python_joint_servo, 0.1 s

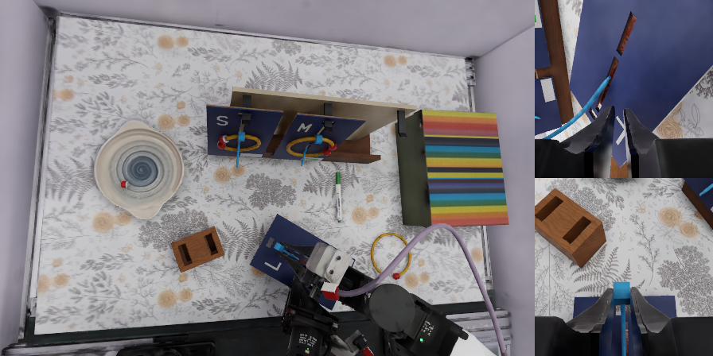R joints 56 89 54 13 -4 -1, 249 85 170, 46 80 -38, 87 -50 0, 12. L joints -81 79 35 -6 -39 35, 167 33 90, 70 -40 -59, -64 1 -77, 8. Camera 315 218 702, 12 -19 -97, -1 -98 19
right.servo_j([0.969, 1.557, 0.938, 0.223, -0.076, -0.012])
right.gripper.move(0.012)
left.servo_j([-1.422, 1.381, 0.619, -0.101, -0.675, 0.615])
left.gripper.move(0.008)

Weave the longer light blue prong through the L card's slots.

right.servo_j([0.974, 1.572, 0.991, 0.165, -0.062, -0.011])
right.gripper.move(0.000)
left.servo_j([-1.383, 1.409, 0.615, -0.026, -0.630, 0.660])
